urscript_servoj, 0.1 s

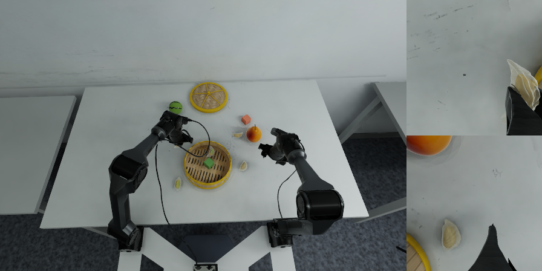R joints 0 84 -53 0 53 31, 285 -297 103, 19 -1 -98, -49 -87 -8, 54. L joints -26 115 -93 2 67 -11, 381 111 85, 8 -2 -100, -28 -96 -1, 16. Camera -130 -6 996, 52 0 -86, -2 -100 -2
servoj([-0.0073, 1.4647, -0.9328, -0.0078, 0.9190, 0.5430]) # right
rq_move(118) # right
servoj([-0.4616, 2.0136, -1.6308, 0.0331, 1.1663, -0.1921]) # left
rq_move(215) # left

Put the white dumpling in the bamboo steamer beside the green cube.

rq_move(117) # right
servoj([-0.5432, 1.9305, -1.5653, 0.0246, 1.1793, -0.1119]) # left
rq_move(230) # left
